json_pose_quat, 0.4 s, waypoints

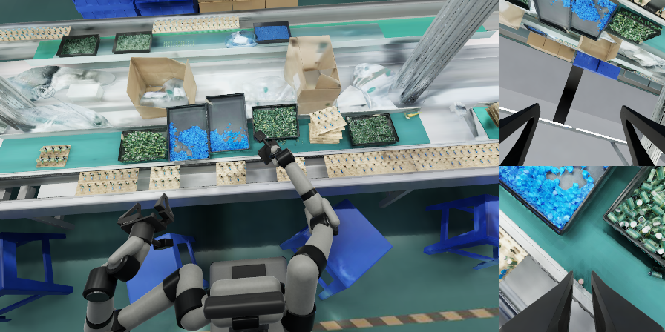R 611 -104 24, 47 41 -78, 67 -75 1, 19. L 279 256 376, 92 1 -39, -14 94 -32, 90. Camera 38 -25 1090, 43 -2 -90, -7 -100 -2
{"right": {"position": [0.611, -0.104, 0.024], "rotation": [0.114, -0.882, -0.337, -0.309], "gripper": 0.019}, "left": {"position": [0.279, 0.256, 0.376], "rotation": [0.543, -0.150, 0.821, -0.094], "gripper": 0.090}}

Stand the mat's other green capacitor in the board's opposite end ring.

{"right": {"position": [0.609, -0.104, 0.022], "rotation": [0.116, -0.880, -0.340, -0.310], "gripper": 0.020}, "left": {"gripper": 0.089}}
